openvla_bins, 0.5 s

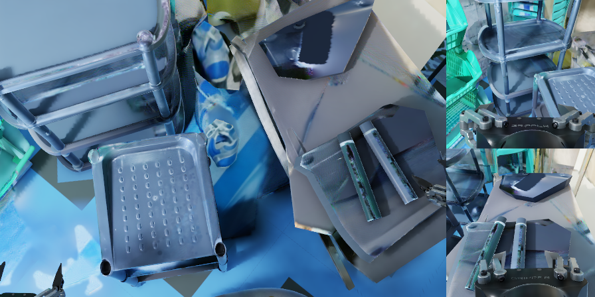R 413 43 1118, -38 -35 86, 85 -49 18, 64. L -355 213 1037, 1 -61 79, 100 3 1, 103. Camera 1260, 0 -30 -95

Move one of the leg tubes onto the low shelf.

118 124 143 101 149 133 137 128 128 128 128 128 128 255
